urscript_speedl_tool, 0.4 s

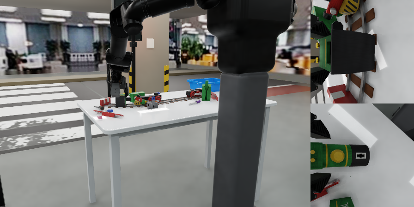R 495 246 1516, -8 97 -21, -93 0 37, 62. L -208 278 1386, 1 71 70, -100 0 1, 50. Camera 344, 0 23 97, 100 0 0

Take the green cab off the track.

speedl(in_tool([0.000, 0.000, 0.000, 0.00, 0.00, 0.00]), a=5) # right
rq_move(93) # right
speedl(in_tool([-0.036, -0.003, -0.072, -0.01, 0.00, -0.22]), a=5) # left
rq_move(237) # left
